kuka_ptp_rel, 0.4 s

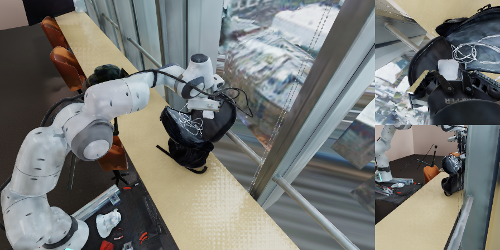R joints 12 37 0 -68 -1 120 -34, 783 171 351, 25 6 -97, -71 69 -14, 56. Camera 345 -440 1036, 32 61 -72, 89 -46 0

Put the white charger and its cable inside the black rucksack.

PTP_REL {A1 0.44, A2 1.12, A3 0.33, A4 -4.58, A5 -0.08, A6 4.97, A7 0.57}
GRIP(16.3)
